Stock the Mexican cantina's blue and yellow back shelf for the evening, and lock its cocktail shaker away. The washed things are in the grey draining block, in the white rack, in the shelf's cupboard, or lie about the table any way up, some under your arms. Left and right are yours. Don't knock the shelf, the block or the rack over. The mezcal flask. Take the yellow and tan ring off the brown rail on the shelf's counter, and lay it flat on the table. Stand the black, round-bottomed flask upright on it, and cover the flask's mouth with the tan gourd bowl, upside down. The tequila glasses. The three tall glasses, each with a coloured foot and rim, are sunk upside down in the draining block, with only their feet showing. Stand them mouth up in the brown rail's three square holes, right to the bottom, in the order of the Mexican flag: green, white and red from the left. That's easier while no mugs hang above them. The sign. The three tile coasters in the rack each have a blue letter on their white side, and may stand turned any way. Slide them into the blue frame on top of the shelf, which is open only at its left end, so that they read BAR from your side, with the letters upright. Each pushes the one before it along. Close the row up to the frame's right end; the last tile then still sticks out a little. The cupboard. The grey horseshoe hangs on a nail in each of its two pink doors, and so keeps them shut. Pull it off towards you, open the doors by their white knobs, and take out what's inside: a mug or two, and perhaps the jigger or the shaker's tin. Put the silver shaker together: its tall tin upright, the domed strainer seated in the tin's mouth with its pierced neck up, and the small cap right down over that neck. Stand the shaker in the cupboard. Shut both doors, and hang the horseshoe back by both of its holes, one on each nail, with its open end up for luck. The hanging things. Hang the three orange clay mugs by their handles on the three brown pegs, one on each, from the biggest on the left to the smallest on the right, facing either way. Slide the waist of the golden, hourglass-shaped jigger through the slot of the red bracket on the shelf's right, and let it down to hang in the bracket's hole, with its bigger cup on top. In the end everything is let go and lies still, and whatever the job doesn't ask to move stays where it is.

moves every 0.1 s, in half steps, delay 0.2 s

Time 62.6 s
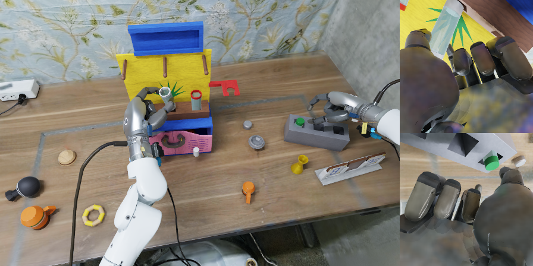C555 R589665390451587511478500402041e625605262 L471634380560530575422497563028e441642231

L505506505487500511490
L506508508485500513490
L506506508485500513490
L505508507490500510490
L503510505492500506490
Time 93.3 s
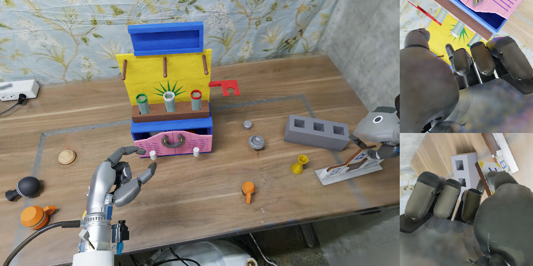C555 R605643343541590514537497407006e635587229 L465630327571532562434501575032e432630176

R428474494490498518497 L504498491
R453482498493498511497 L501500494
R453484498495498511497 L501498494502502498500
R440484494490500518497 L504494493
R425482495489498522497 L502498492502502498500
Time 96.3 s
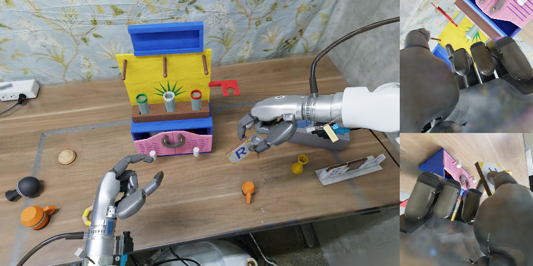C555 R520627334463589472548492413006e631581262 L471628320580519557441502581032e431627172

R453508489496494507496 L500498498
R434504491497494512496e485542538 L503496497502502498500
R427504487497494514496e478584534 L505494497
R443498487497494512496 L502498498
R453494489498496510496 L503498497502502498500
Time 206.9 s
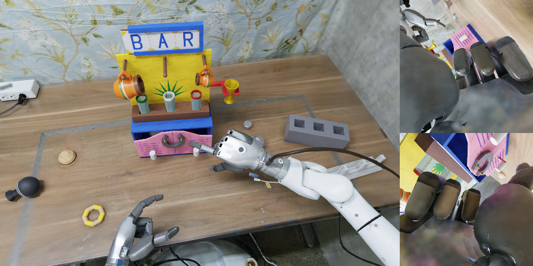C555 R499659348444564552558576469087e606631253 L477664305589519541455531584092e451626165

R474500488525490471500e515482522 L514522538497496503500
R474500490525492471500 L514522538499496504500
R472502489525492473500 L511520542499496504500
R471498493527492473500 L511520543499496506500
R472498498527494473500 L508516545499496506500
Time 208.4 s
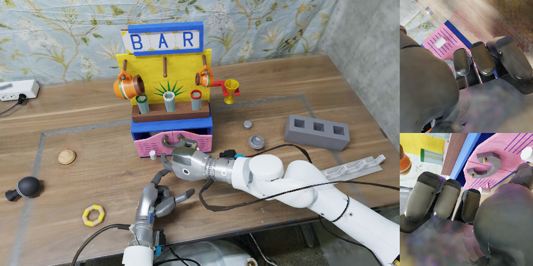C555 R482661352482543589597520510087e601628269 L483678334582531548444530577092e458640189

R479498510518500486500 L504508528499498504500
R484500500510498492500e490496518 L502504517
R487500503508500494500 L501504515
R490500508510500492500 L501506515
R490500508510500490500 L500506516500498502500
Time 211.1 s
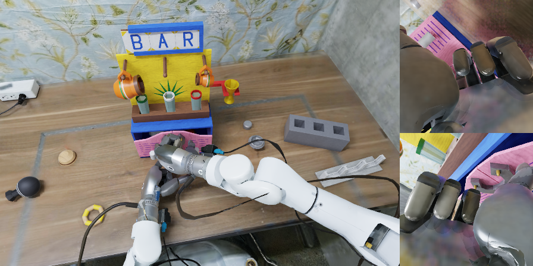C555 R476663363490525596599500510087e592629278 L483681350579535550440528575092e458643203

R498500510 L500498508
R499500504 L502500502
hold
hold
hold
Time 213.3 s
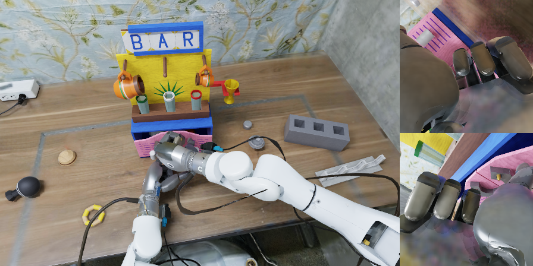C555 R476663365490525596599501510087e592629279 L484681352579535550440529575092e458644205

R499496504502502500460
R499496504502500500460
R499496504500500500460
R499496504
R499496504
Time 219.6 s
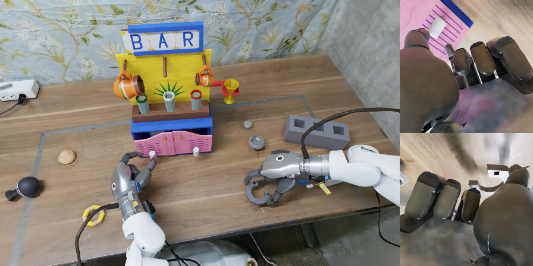C555 R543686330482597484569501427069e619618253 L455673352544549575410517541033e465643202

R498514500
R498514500
R498514500
R500514500498502502490
R500508500
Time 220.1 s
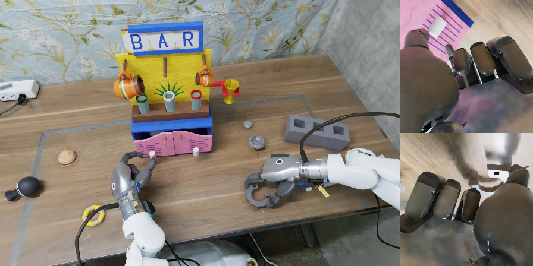C555 R544690330482597484569501427069e617619254 L455673352544549575410517541033e465643202

R498504500
hold
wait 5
R500506500
R500510498500502500490
R499512496498504500490
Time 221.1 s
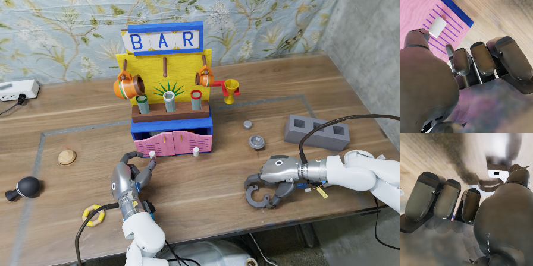C555 R544691330481597483568501427069e617620254 L455673352544549575410517541033e465643202

R499514496
R500512498498504500490
R500514498
R500500500500500500490
hold
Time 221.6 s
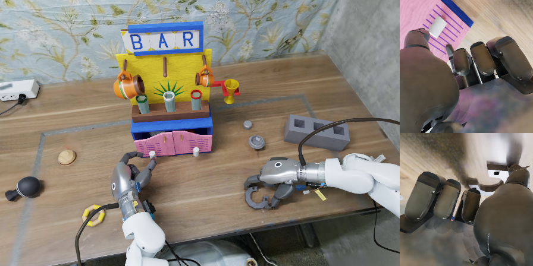C555 R544693330480597483566500425069e616621253 L455673352544549575410517541033e465643202

hold
hold
R500500498500500500523
R500498498500500500523
R502490500500500500519
R505482503
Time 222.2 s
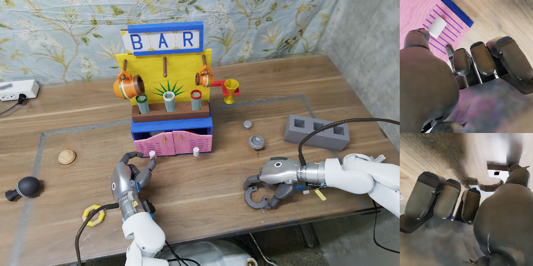C555 R543693330481597483567500425084e617620253 L455673352544549575410517541033e465643202

R508458512504500499500
R509438516507498495500
R491450521519492490500
R473474520530488484500
R458486513532486485500
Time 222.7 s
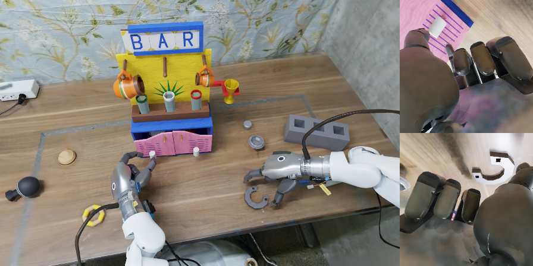C555 R544685333487599491569503428087e618619252 L455673352544549575410517541033e465643202

R454484512532484485500
R456486514532484485500
R452486514534484485500
R452486512532486487500
R451486509532486487500
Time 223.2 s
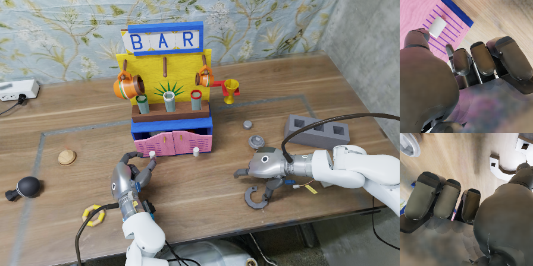C555 R536683337502599517578509438087e617621251 L455673352544549575410517541033e465643202

R453490510532484485500
R449488507532484485500
R451488507530484484500
R449490507530484486500
R451490509532484487500
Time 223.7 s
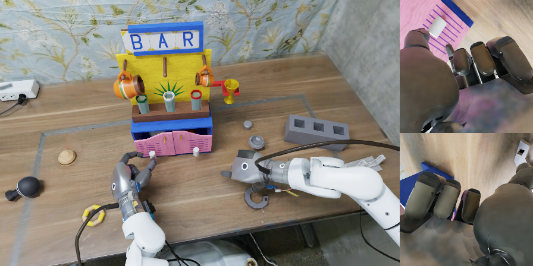C555 R526682342514587548587512453087e614624251 L455673352544549575410517541033e465643202

R449492507530484486500
R450492505530482484500
R449492507530482484500
R450494505530484484500
R452496505530484484500
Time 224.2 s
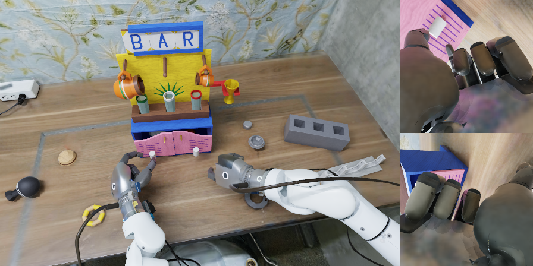C555 R518680346518569570594509467087e611627253 L455673352544549575410517541033e465643202

R450496503528484486500
R450496503528484486500
R452496505530484484500
R452498503530482484500
R454502504528484484500
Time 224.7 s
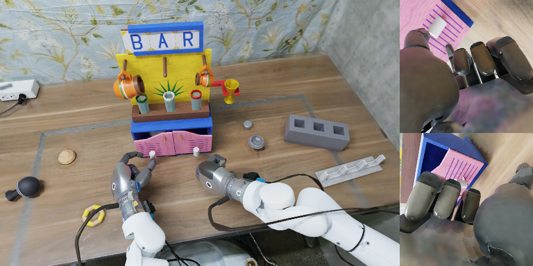C555 R507678350516540590598501482087e607629256 L455673352544549575410517541033e465643202

R455504506529484482500
R471506502515490489500
R473506500512492492500
R475500509519492490500
R472504504519490490500
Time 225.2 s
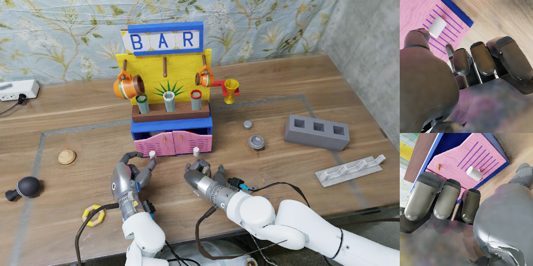C555 R500677352511520597599492490087e604630260 L455673352544549575410517541033e465643202

R482506500510494494500
R487504501507496495500
R487500505510494494500e497494520
R485502505510494494500e498492526
R486500507512494492500
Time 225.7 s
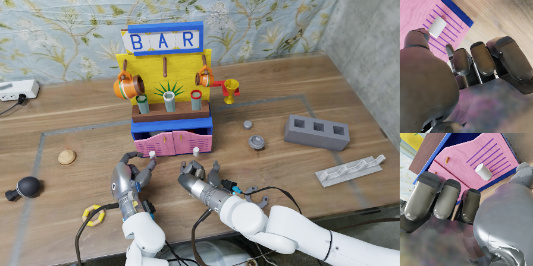C555 R495677353506508599599487495087e601631262 L455673352544549575410517541033e465643202

R486500507512494492500
R491502504508496494500
R494502501
Re501494513
Re503492513
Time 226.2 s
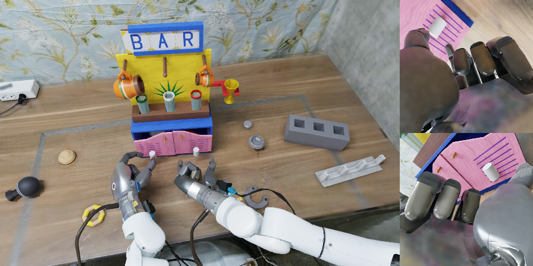C555 R493676354503500600598483497087e601630266 L455673352544549575410517541033e465643202

hold
hold
R504502501
R504502501
hold
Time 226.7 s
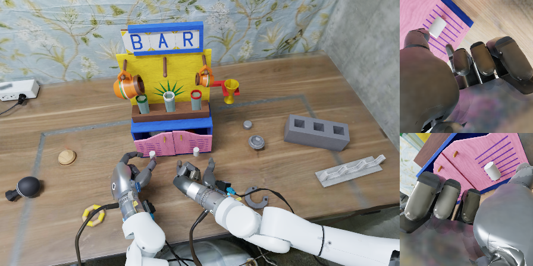C555 R492676354503500600598482497087e601629267 L455673352544549575410517541033e465643202

hold
hold
R502502502500500500460 L509510516
R501502504500500500460 L515522532
R502502502500500500468 L514514528
R499500506500500500488 L512508521
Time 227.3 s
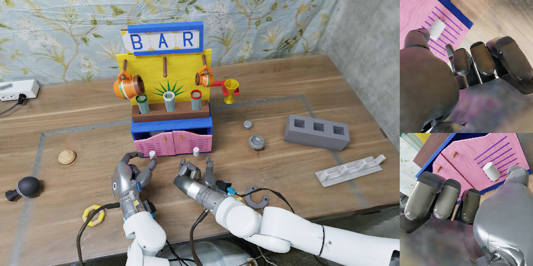C555 R493677355503500600598482497042e601629268 L456676355544550575410517541033e465643205

R499500512500500500495e501488523 L512510521
R499500522e500486529 L511506517
R500496527 L506500510
R499498524 L501496504
R498500518 L502496502e489502504
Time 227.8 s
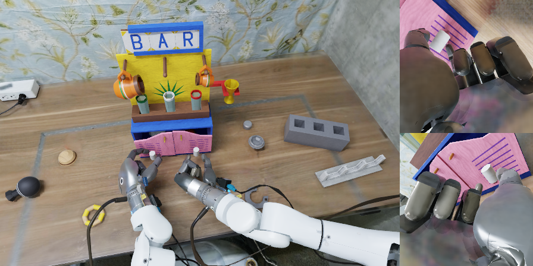C555 R493677358503500600598482497033e601628271 L458678358544550575410517541033e465643209

R499498514 Le487502503
R497498514 L500496502
R498498516 L499496504
R498496518e498490518 L500498502
R499496514e500490518
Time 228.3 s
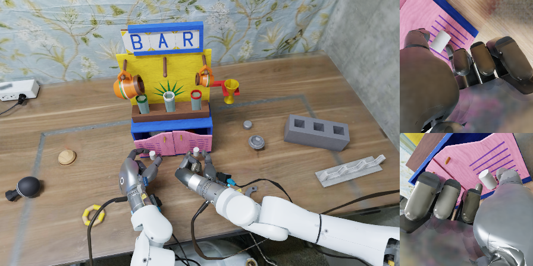C555 R493678361503500600598482497033e600627273 L458678358544550575410517541033e464643209

R498496508
hold
hold
hold
hold
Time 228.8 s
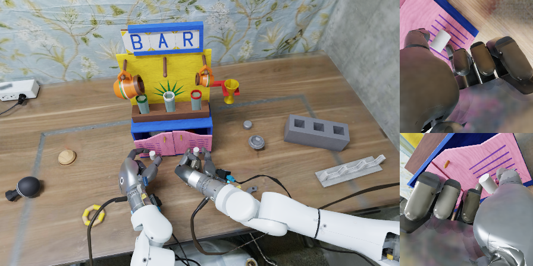C555 R493677363503500600598482497033e600626275 L458678359544550575410517541033e464644209

R500498500500500502477 L500498502500498500477
R500498500500500502477 L500498502500498500477
R510500492500484500491 L494498490500516500493
R519500482500470500500 L485500478500530500500
R526500477500464498500 L476500472502536500500
R529500480500464498500 L471500473500536500500
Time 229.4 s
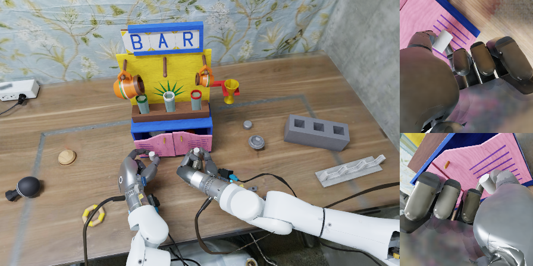C555 R495677361489501599598483511016e606621275 L457677357554549569417518553015e456643207

R530500484500462500506 L469500474500536502500
R532500487502462500500 L466500478500536502500
R533500491502462500500 L465500484500536502500
R534500495500462500500 L464500486502538502500
R535500500500464498500 L461500491502538502500
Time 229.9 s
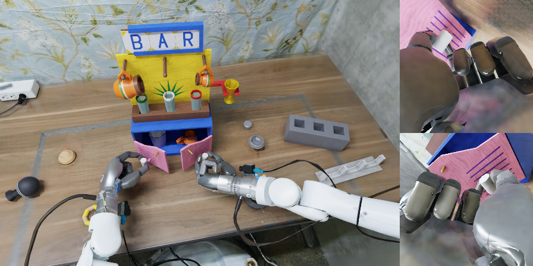C555 R502677357457500590589483543016e615611276 L451677351574549547439518577015e436641205

R534500504502464498500 L461500493500536502500
R533500508502462500500 L463500500500536502500
R530500511500464500500 L465500502500536502500
R519500508500478500500 L474500504500522502500
R514500509502482500500 L478500507500518502500
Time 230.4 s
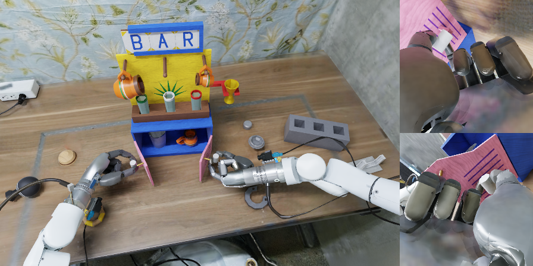C555 R509677357432501573572483567016e613609280 L444677350584549523464518592015e422637214

R514500509502480500500 L484500507500520500500
R516500512500480500500 L478500507500520500500
R512500509500486500500e472496533 L482500508500514500500
R510500510502486500500e469494536 L484500509500514500500
R510502510502482498500 L484500509500516500500
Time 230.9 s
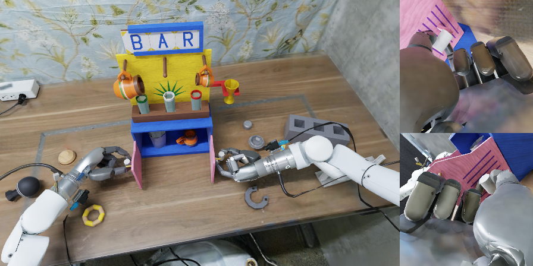C555 R513677359422500562561484577016e606611287 L440677351587549510479518596015e415632229

R510502510502482498500 L481500510500516500500
R510500510500488498500 L484500509500510500500
R506502508500494498500e476480533 L490500506
L495500503
hold
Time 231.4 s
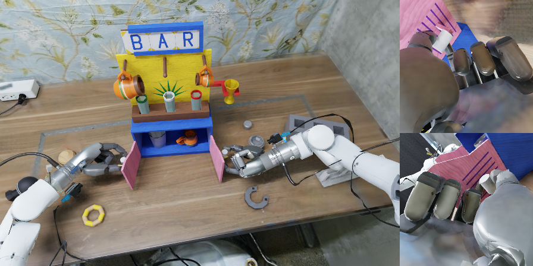C555 R515677361415500553552483584016e598610295 L437677352587549501489517598015e414628242

hold
hold
hold
R498500500500500500540 L500500500500500500517
R498500500500500500540 L500500500500500500517
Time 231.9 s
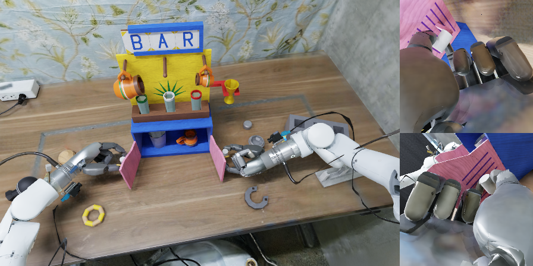C555 R515677361415500553552483584016e598608296 L437677352587549501489517598015e414628243

R506500493500500500538 L494498499500500500509
R513500489500500500520 L490494500
R526476496502506509510e524480495 L471484500
R532452505504514517500e535476490 L459474501
R530458505503512515500 L460476503
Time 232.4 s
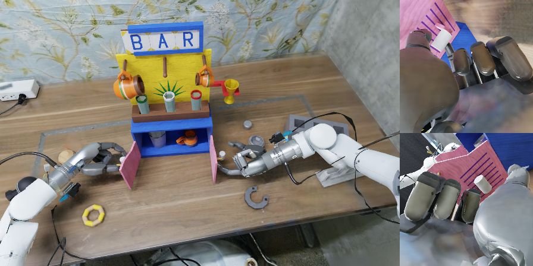C555 R517674361417497555555484582067e600607295 L435676352587549500490518598027e413627242

R533446508502516519500 L468450487500498492500
R541424518504522526500 L473426467500496484500
R555414521504526528500 L479428458500496484500
R556412517504526528500 L491444461499498485500
R529434498495526523500 L496448464499498487500
